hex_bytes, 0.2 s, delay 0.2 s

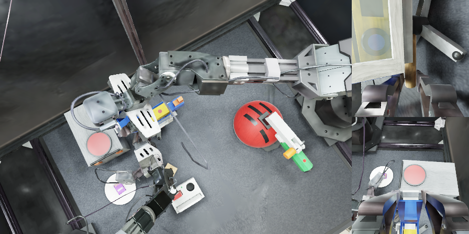R -142 528 66, -59 71 -37, -54 -1 84, 32. L -120 713 77, -41 44 80, 21 90 -38, 16. Camera 753, 0 99 17, 100 0 0

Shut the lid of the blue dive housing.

8098047FC7F5806800BF3800800800800800800FFF
